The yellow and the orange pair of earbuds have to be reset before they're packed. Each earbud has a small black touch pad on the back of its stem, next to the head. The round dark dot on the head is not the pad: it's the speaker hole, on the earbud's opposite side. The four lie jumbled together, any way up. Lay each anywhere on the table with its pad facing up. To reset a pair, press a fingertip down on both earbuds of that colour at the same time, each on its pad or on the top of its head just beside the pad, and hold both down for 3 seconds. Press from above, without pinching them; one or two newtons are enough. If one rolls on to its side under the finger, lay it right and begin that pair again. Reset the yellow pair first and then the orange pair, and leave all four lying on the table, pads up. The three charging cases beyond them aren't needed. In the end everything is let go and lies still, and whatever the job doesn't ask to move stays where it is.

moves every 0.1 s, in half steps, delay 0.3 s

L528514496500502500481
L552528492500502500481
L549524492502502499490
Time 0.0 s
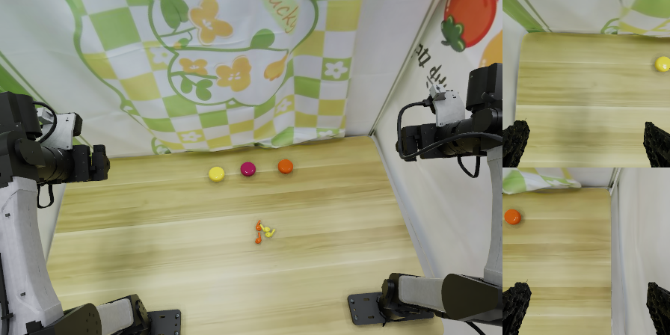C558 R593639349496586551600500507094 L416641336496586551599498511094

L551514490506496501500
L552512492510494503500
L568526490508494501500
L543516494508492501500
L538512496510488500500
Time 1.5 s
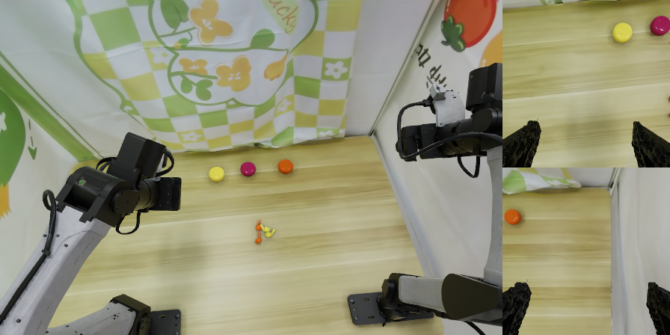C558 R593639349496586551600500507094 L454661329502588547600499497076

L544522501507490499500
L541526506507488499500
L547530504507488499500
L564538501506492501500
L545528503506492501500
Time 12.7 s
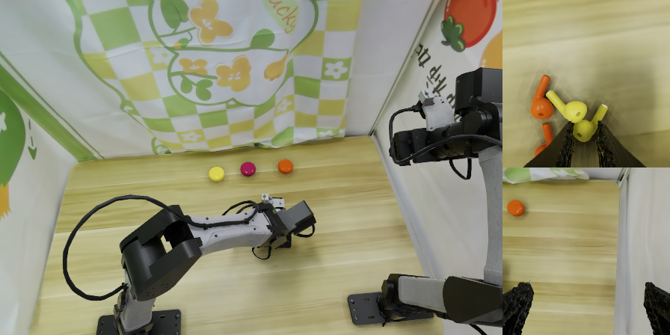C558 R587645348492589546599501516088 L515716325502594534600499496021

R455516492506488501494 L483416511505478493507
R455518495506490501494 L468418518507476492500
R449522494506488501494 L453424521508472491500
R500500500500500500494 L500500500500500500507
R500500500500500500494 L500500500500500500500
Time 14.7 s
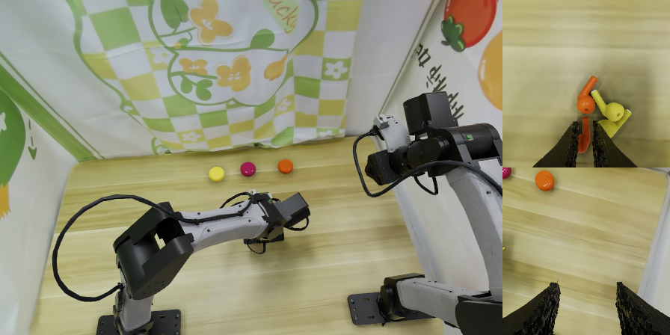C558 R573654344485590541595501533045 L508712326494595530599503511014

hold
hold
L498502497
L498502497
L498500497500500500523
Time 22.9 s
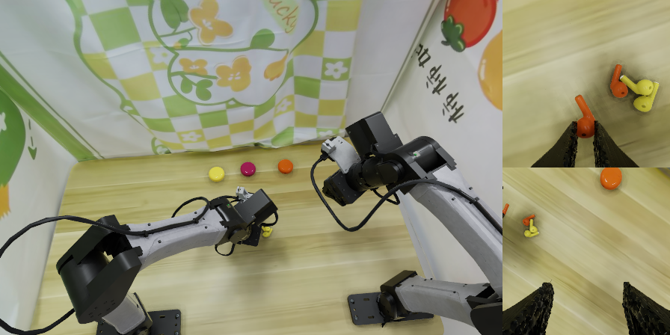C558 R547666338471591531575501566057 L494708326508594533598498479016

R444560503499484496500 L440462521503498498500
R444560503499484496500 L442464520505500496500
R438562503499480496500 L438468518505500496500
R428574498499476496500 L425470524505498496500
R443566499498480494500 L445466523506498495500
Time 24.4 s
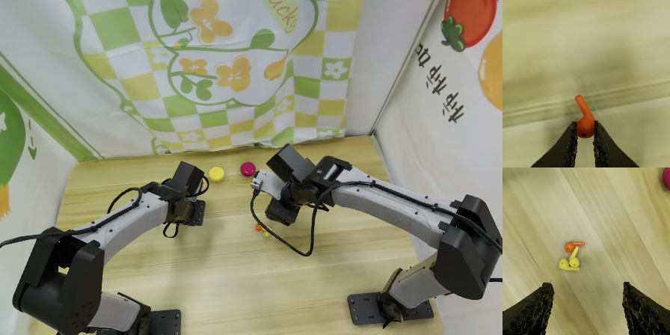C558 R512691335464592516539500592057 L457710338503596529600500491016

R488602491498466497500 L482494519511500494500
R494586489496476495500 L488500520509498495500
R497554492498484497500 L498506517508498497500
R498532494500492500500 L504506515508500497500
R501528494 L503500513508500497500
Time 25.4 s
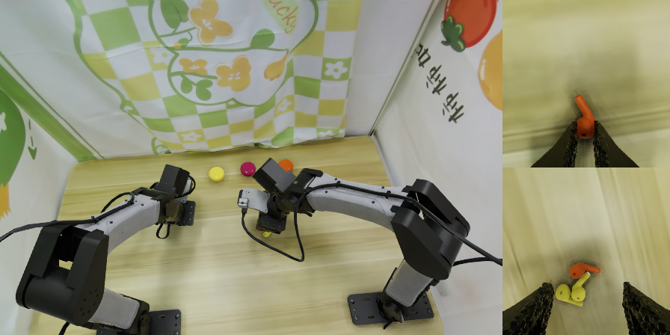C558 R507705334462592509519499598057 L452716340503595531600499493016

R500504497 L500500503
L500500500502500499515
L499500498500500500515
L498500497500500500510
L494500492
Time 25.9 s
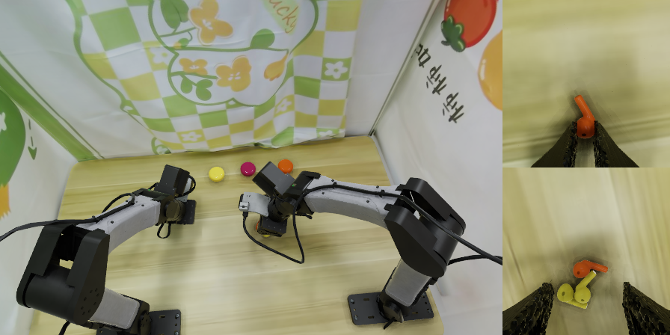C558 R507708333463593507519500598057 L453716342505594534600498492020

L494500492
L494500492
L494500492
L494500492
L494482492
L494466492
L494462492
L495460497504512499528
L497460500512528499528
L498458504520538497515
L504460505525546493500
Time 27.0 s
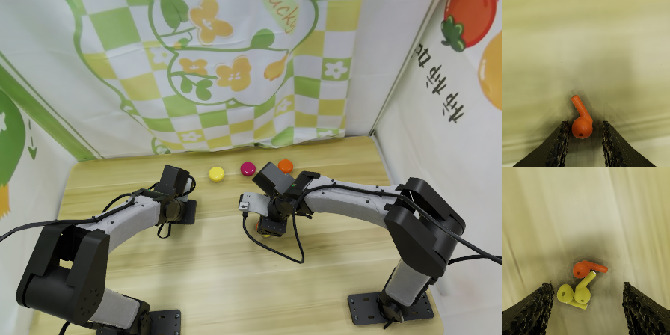C558 R507708333463593507519500598057 L453716341505594533600498491043

L510458515530550489500
L514454524533554487500
L518450526536556484500
L521448527538556483500
L521446527536556482500
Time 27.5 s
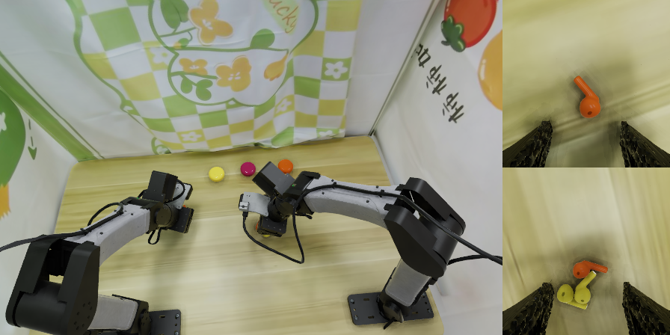C558 R507708333463593507519501598057 L450716338515592535595497468057

L519444528536558482500
L515446529535558480500
L512450529534556481500
L514456524528546483500
L515458526526546482500
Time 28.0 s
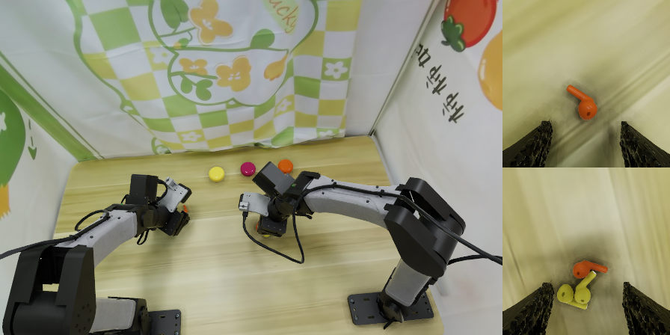C558 R507708333463593507519501598057 L450714339534585539581495442057

L516454530530550479500
L512454531530554477500
L513456526529556475500
L518458516525558473500
L519458508522558473500
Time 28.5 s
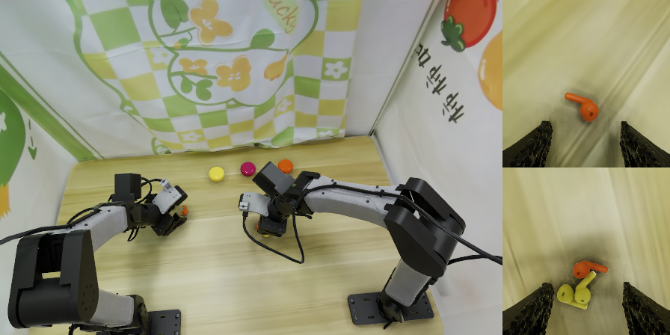C558 R507708333463593507519501598057 L448714341551578536563494423057

L521460501518558471500
L520460497517556469500
L519460492512556467500
L519460488510554467500
L517458486506538472500
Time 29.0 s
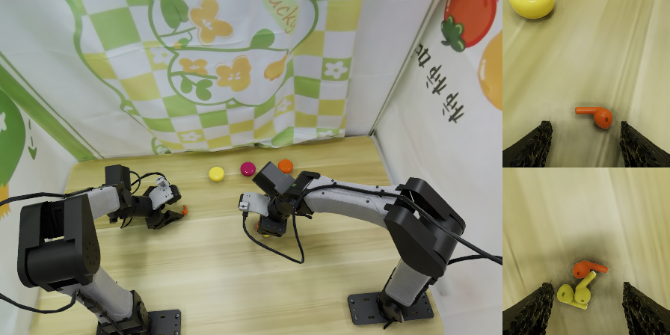C558 R507708333463593507519501598057 L448714344569568523535497406057

L516456482503524478500
L516452482499512483500
L512454493499504486500
L509458498497500487500
L508460501497500487500
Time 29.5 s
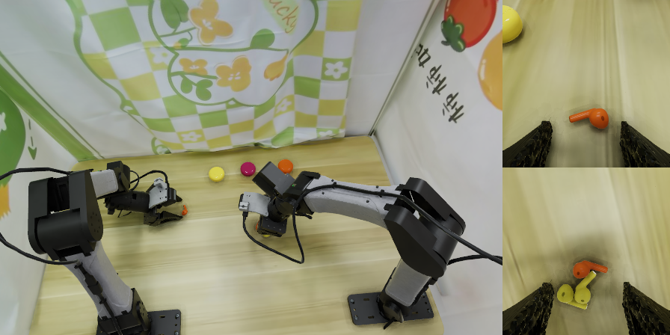C558 R507708333463593507519501598057 L449715343579561509512499401057

L507464499497498490500
L505474496497498492500
L504484492495498497500
L501488494
L499490498
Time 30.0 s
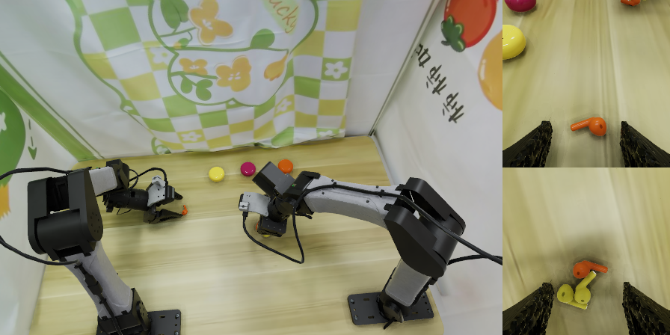C558 R507708333463593507519501598057 L450711344582557508511499401057

L498492501
L498494504
hold
hold
hold
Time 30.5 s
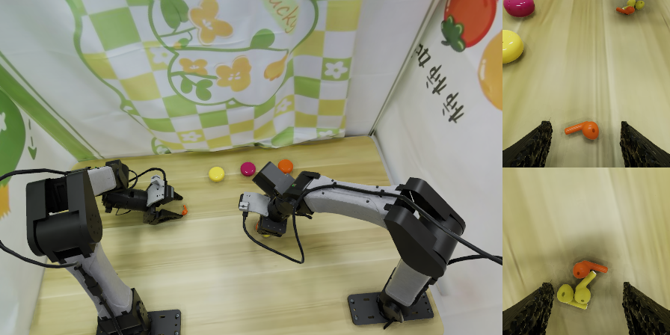C558 R507708333463593507519501598057 L451709343582556508511497401057

hold
R492502503500498490500
R482504506500498480500
R473502511502498473500
R472498509505498471500
R489502506504500476500
R505508503504502482500
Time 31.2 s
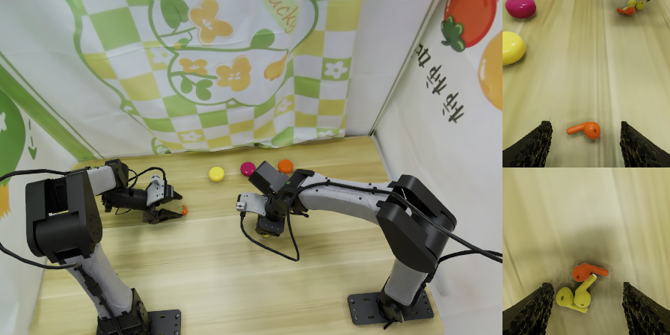C558 R504710334469595504518501598057 L450709343582556508511498401057

R515512503503502488500
R511512504503502490500
R507508505502500493500 L512512503501498502500
R505504506503500495500 L525520506501496502500
R505500506503500495500 L521526504
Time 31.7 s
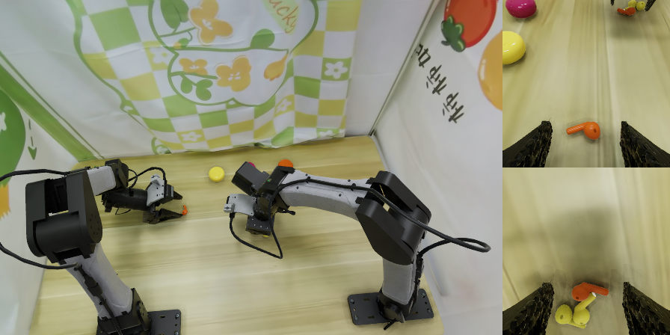C558 R502711334477597504517500599057 L450709343582556508512497401057

R503498508505500496500 L519528498
R505502506503500495500 L509530498
R505508506503500495500 L508536497
R504508505 L508534491
R502510503501500494500 L509532488
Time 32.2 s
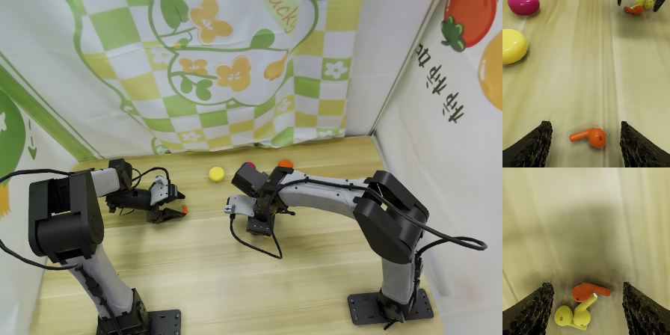C558 R503712334478598504517500599057 L452711345582557511514498401057

R502512503 L509530485
R504516502501500494500 L509530485493502498500
R504516502501500494500 L510530484493502498500
R502510503 L509526485493502498500
R504512502 L507520489
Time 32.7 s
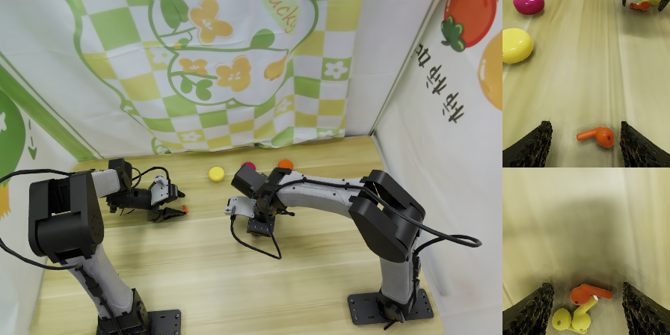C558 R504715333481598502517501599057 L452712345581557512515501401057

R504516502501500494500 L502516496497500500500
R504516502499500493495 L502512499499500498495
R504516502501500494495 L502508499497500500495
R506516501501500494494 L500508497497500500494
R504516499499500496494 L501508494496500501494
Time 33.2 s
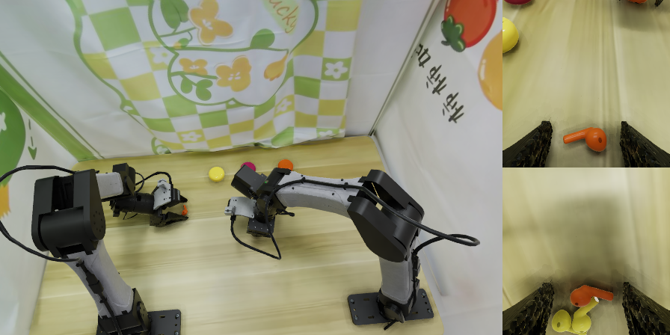C558 R504715334481598502517501599056 L453716344582556511514498401056

R505516496499500496494 L501508494496500501494
R503514495498500497494 L499508493496500501494
R503514495496500495494 L499508493496500501494
R503514495496500495494 L499508493494500502494
R505514493498500497494 L498508491494500502494
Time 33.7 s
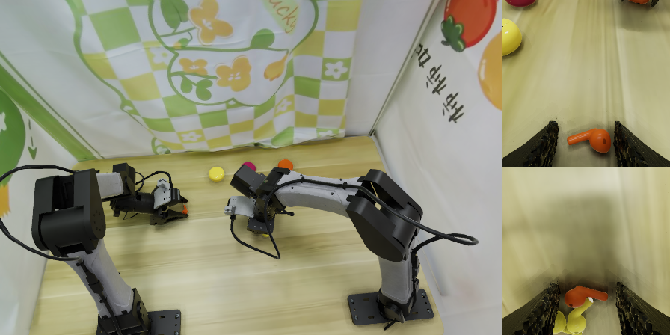C558 R504715334482598504517499599045 L453716344582556511514499401045

R505514493498500497494 L498508491494500502494
R505514493498500497494 L498506491495500504494
R507514492498500497494 L498508491495500504494
R507514492498500497494 L497508492495500504494
R507514492498500497494 L497506492495500504494
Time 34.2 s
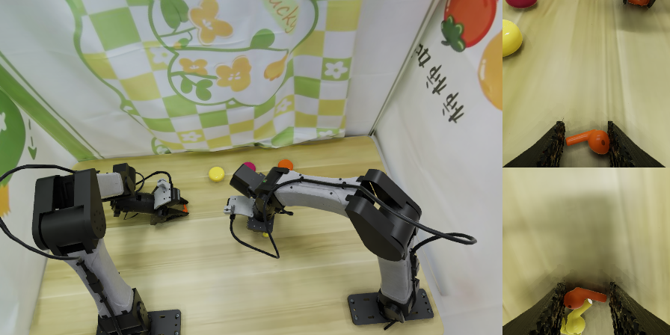C558 R503715335482598504517499598035 L453716345583555511514499401035

R507514492498500497495 L499506493495500504495
R507514492498500497495 L499506493496500501495
R507512492498498497507 L499504493496500501507
R507512492 L499504493
R507512492 L499506493
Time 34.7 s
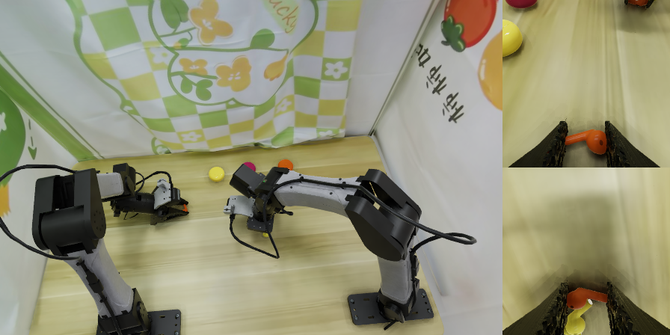C558 R503715335482598504517499598032 L453716344583555511514499401033

R507514492 L499506493
R507512492 L499504493
R507512492 L499504493
R507514492 L499504493
R507514492 L499504493
R507512492 L498504494
R507512492 L499504493
R507512492 L499504493
R507512492 L499504493
R507514492 L499504493
R506484495 L496502495495498517500
R506456498499500498500 L495498497493494533500
R523432497 L493498498493492546500
R542410498 L490496503494492553500
R534406504 L486496511498490542500
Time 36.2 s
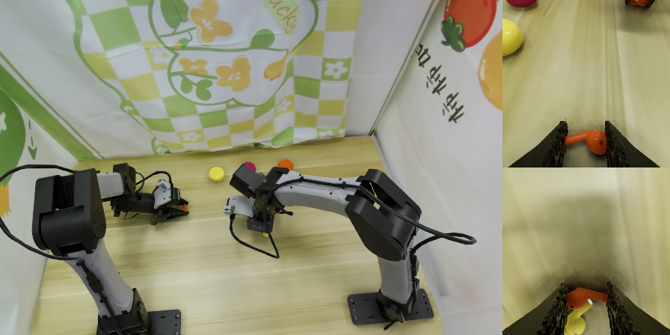C558 R503715335483598504517500598032 L454716344581558511515497401033

R550404509507498509500 L484494512500490538500
R565410515510498513500 L483492514500488536500
R584422513510496513500 L483490514500488538500
R563436509509496511500 L483490514501490530500
R561446506507494512500 L480488513501490530500
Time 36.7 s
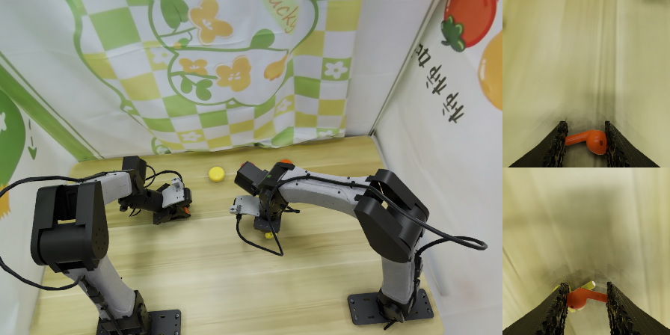C558 R512710333488599500519502598032 L454716342563577508518495402033

R565452505507492512500 L480484513498490532500
R582454504507492512500 L478482514497490538500
R554450511510494513500 L477482513499490531500
R552454508511492514500 L477474513500490533500
R558460505510490513500 L479466512499488534500
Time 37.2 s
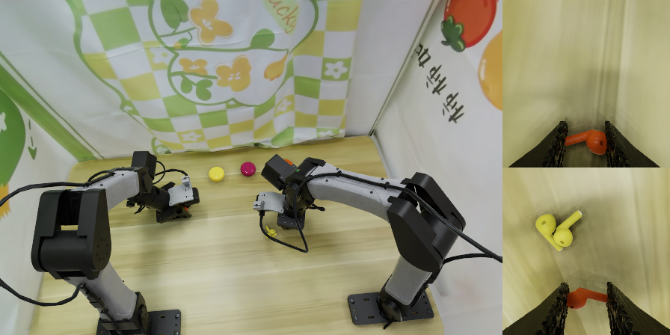C558 R528708333489599499520504598032 L454716342549587506521495402033

R567464504510492513500 L480462513497488535500
R571466513513494513500 L487456516498488540500
R571472510513492513500 L495450522499490541500
R560488509513490513500 L505454532502490542500
R545496513513490513500 L507462538502488539500
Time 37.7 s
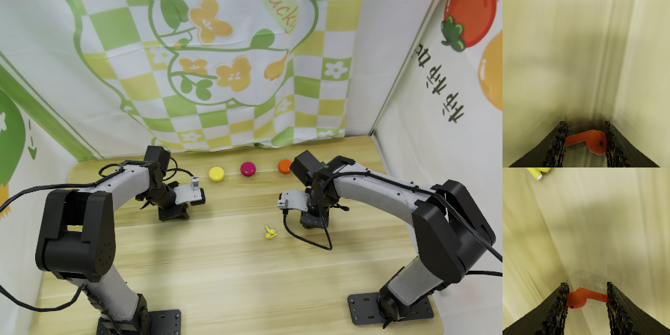C558 R542708333488599498521504598032 L451716339525597500526493404033

R517500515516488513500 L503474533501486540500
R500500520518490514500 L502478532498486540500
R489494521518492514500 L503476533498486540500
R487488523518494514500 L505474532500488538500
R489486524516494513500 L504474528500488536500
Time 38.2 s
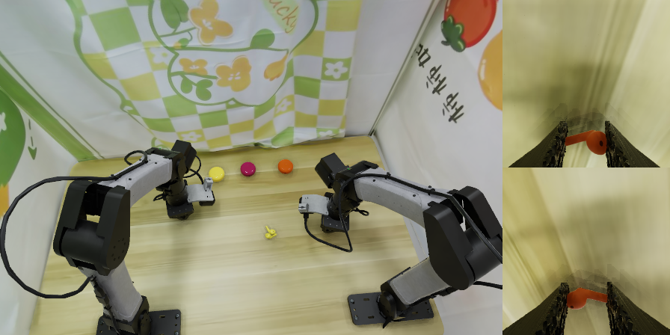C558 R553713331488599496519507598032 L450715339492599491531494405033

R490488520514496512500 L503474523499488531500
R491488517513496510500 L504478522502490519500
R492490516510496510500 L506482521507492505500
R494492515510496510500 L510484520508494497500
R494494512509496508500 L516490523509496493500
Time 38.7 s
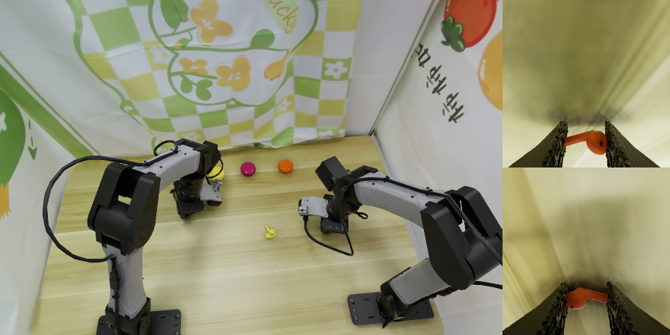C558 R552715332487599498518504598032 L449715341465592483537496407033

R494494512509498508514 L519494524510498490500
R494494512509498508514 L520496525509498488500
R495494517512498509509 L521498524509498488500
R496496524513498507500 L521500524510498487500
R496478524513498507500 L521500524510498487514
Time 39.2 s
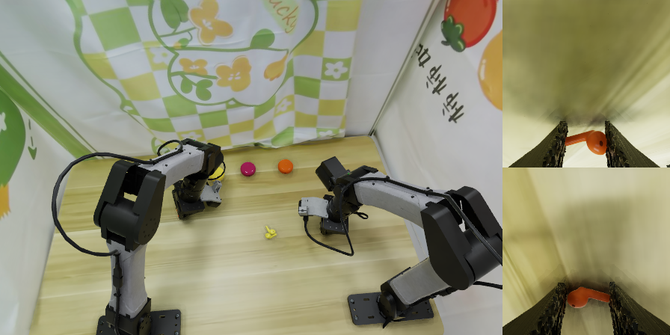C558 R552715331486599496518506598045 L448715340461590482538498408033

R496458524513498507500 L521500524507500487514
R496458524517498522513 L521500524509500485509
R494458528520498538513 L523500525509500485500
R494458525524498550506 L523482525509500485500
R488458520524496557500 L523462525509500485500
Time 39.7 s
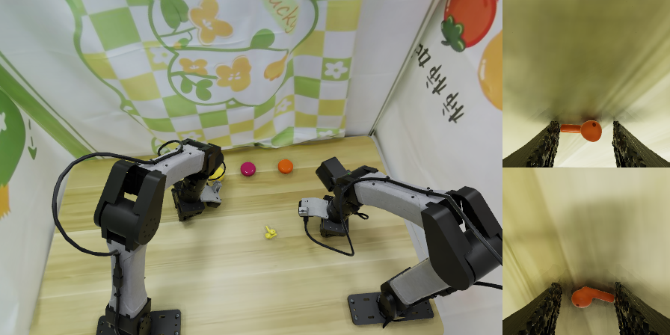C558 R552715331485599496518507598051 L448715340461590482539498408045

R482456519527494560500 L523444525513510474500
R480454520527492560500 L524426521516522465500
R483454521528492562500 L540422509517532456500
R483452521530490561500 L555424505517538451500
R483452521531490562500 L571442503515540448500
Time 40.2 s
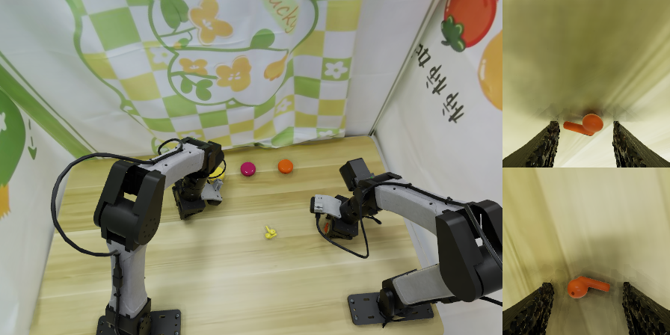C558 R555714331459591501522509597057 L449713341464592484535498406046

R482452519533492561500 L581458500512542447500
R480452520534492562500 L592466497511544446500
R482454519533492561500 L602464496511546443500
R483454521530492548500 L608462499511546440500
R483454521529492531500 L611462499510544439500
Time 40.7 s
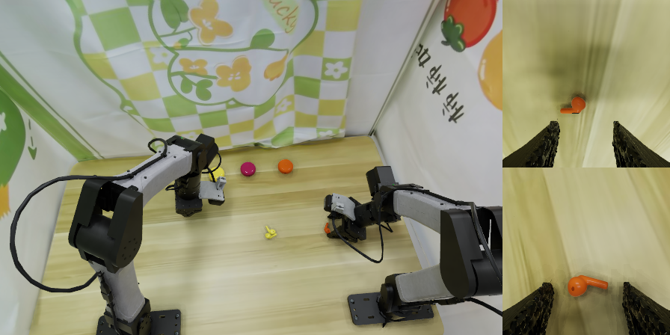C558 R555713331432573506521511597057 L456706339483598492516495401046

R485456520528492519500 L616462495509544440500
R491462517524496514500 L619462493507544438500
R494464515521496511500 L621462489505544438500
R494468512520498510500 L621462489502544438500
R497470512516498508500 L620464487500544439500
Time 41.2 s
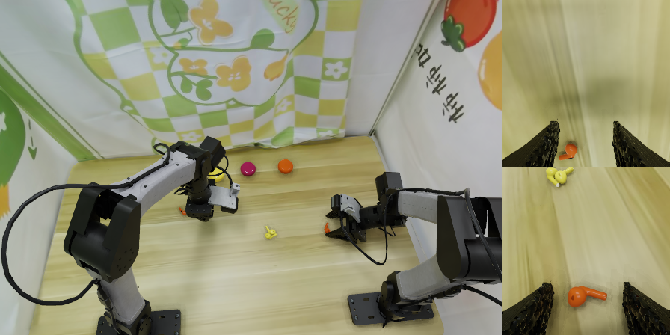C558 R553711332421561509518510598057 L471706336507599491491492401046

R499478511514500504500 L618466489497544438500
R501488507507500502500 L618472491493544439500
R501494504 L617470497492544438500
R502498503 L616468498490544439500
L610466495490544439500
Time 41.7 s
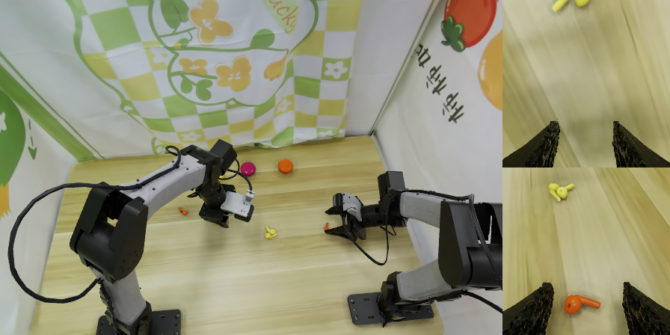C558 R553707333418556512516503599057 L486706330528594479466489406046

L585462494493534449500
L573464489490530455500
L564466488488528459500
L564470488486528460500
L550470486488522466500
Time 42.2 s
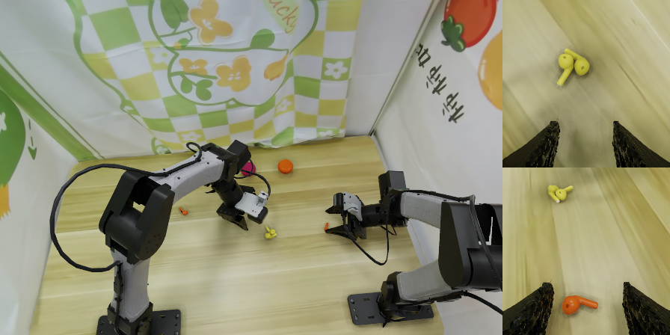C558 R553707334418556512516502599057 L500709329542584465446492416046

L539470488490518467500
L532470492490516467500
L532474495489516470500
L529478498489514470500
L526476497489514470500
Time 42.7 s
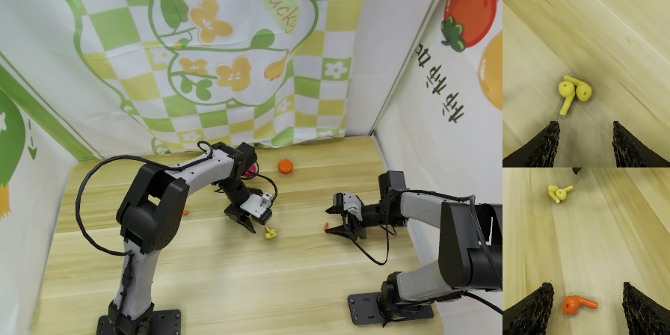C558 R553707334418556512516502599057 L505711328545576454435492424046

L524474499489514470500
L524470499492510473500
L521466501493506478500
L518460501494502479500
L519460505495500481500
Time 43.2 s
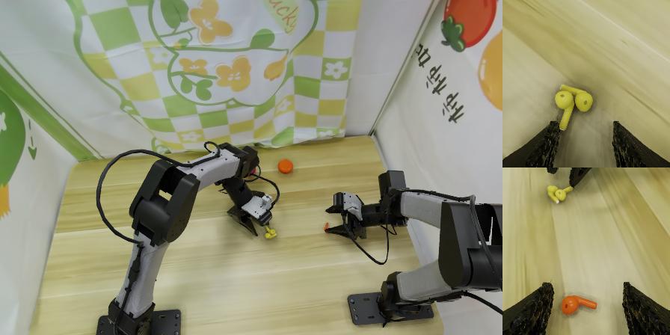C558 R553707334418556512516502599057 L507715327545571446428493431046

L518462504496498482500
L519462505496498482500
L517468505498498484500
L512474506497498487500
L507482502498498491500
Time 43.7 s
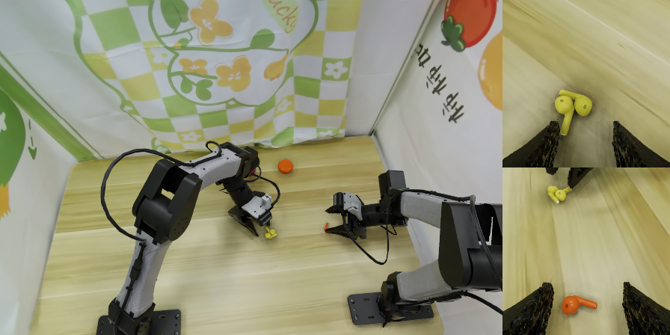C558 R553707334418556512516502599057 L508713327547568444427494432046

L504488502
L503494500
L500496500
hold
hold
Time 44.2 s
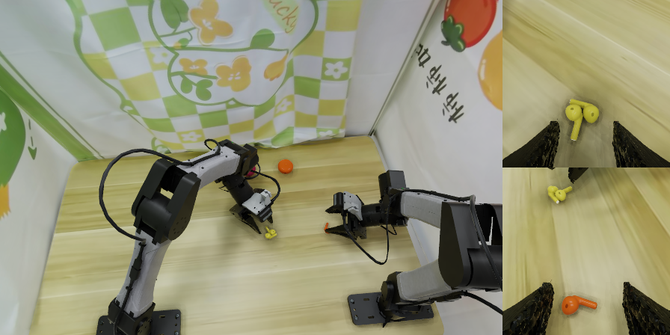C558 R553707334418556512516502599057 L510710327551564443427497431046

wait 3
L501498502513504510495
L501500502523508520495
L501500504534510527494
L503500508542512531494
L506504513546512533494
L503510520549510533494
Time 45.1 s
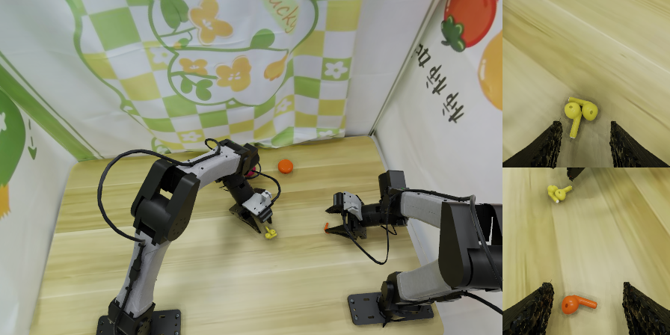C558 R553707334418556512516502599057 L509710327546570445425497433040

L505514526549508533494
L510512533552508530495
L512508534552508528500
L513504536555508525500
L512498539557506524500
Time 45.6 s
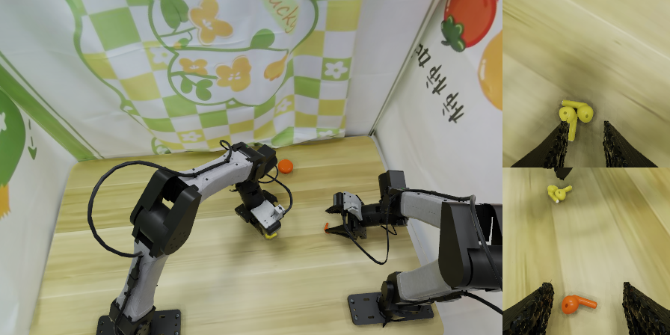C558 R553707334418556512516502599057 L509711325526587459419497441030

L511496540559506523500
L507498538559506523500
L504502538559508523500
R501510492 L500510533545502515500
R503518485500498500500 L500514533533498510500
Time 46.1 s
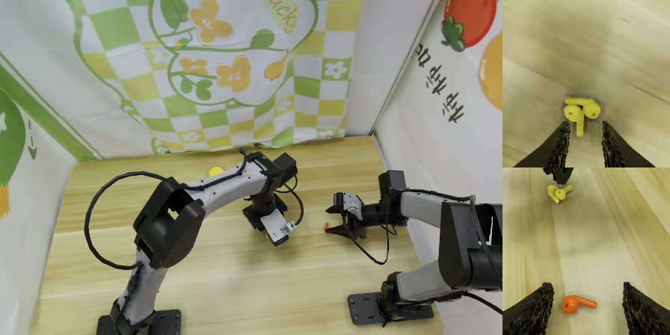C558 R553707334418556512516502599057 L511711327510598482414499449029

R503524485 L499520531522494505500
R500530484 L500522526517494505500
R499538483 L502522522514494504500
R498542484 L500520520512496503500
R498536484 L502518519512496503500
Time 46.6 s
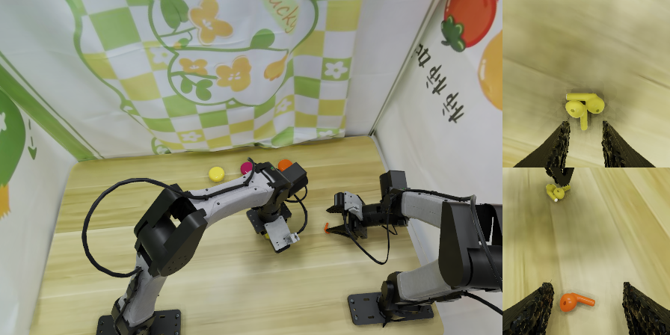C558 R553707334418556513516501599057 L511712328502600495412500453029

R497526487 L501518517511496504500
R497520487 L501518517511496504500
R497518487 L500524516509496505500
R498518484 L499528511507496505500
R498524481 L497532505502496506500
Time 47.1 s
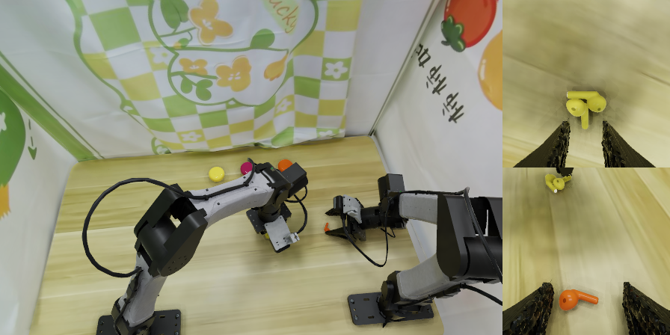C558 R553710334418556513516501599057 L511712329502600497412500452029

R496524482493498501500 L496536501501498507500
R497518490 L496536501498498507500
R498510497498498501495 L494534499498498507495
R499506496500498500495 L497528500499498506495
R498506494498498501494 L497524500499498506494
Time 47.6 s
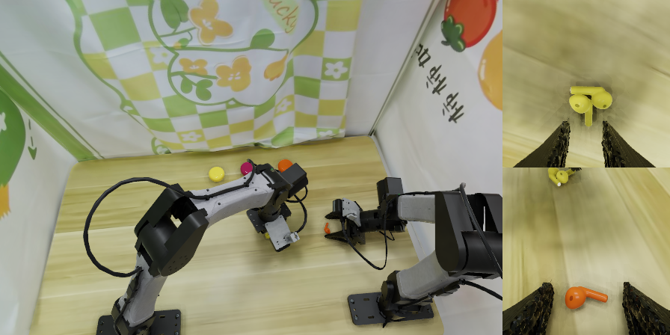C558 R553713332418556511516503599057 L511714330501600499413501451029

R499506493497500500494 L497524500499498506494
R499506493496500501494 L497524500499498506494
R498506491496500501494 L497520500501500504494
R498506491496500501494 L500510500500500503494
R500506490494500499494 L499508498500500503494
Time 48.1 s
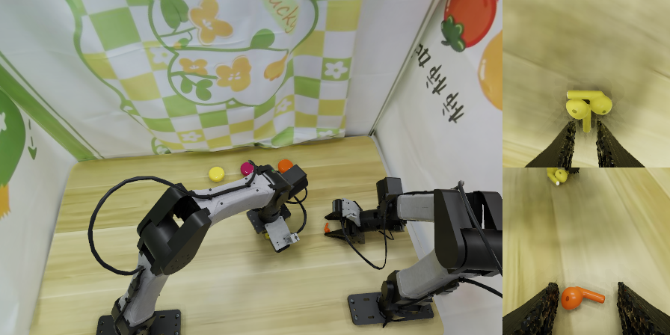C558 R553713332418556512515501599047 L510716330499600498413499451018

R500506490494500499494 L498508497500500503495
R500504490496500498494 L496508495500500503495
R501504492496500498494 L496508495497500502495
R502504493496500498494 L495508494497500502495
R502504493496500498494 L493508495
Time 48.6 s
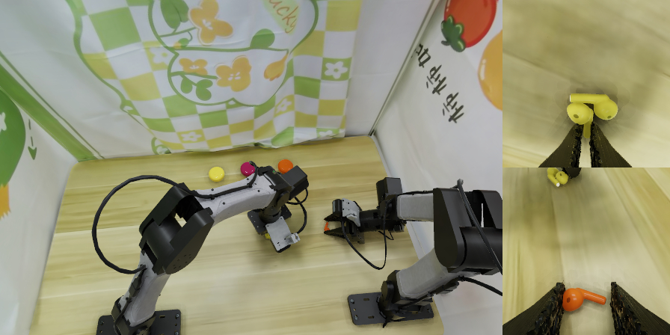C558 R553713332417555512515501599036 L511717331500600499413500450007

R501504494495500497494 L493508495
R501504494496500498495 L493506495
R502504496496500498495 L493508495498500504507
R503504495496502498507 L493506495
R502504496 L493506495
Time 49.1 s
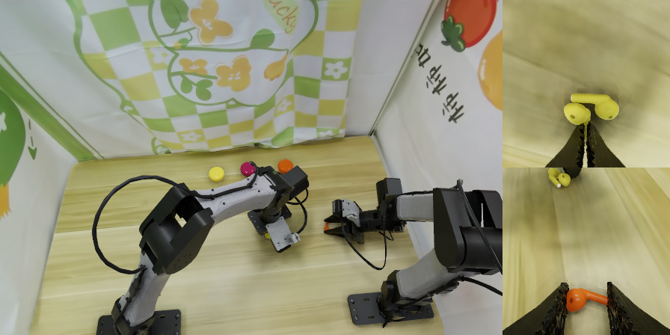C558 R553713332417555512515502599032 L511717331500600500413500450005

R501504494 L493506495
R501504494 L493506495
R502504496 L493506495
R502502496 L493506495
R501502494 L493506495
R501502494 L493506495
R501502494 L493506495
R501502494 L493506495
R501502494 L493506495
R501502494 L493506495
R501502494 L493506495
R500500497496500482500 L495482497
R500496497497500467500 L493456498
R504494499496500452500 L493444498498484501500
R507492505494502447500 L494432499500468500500
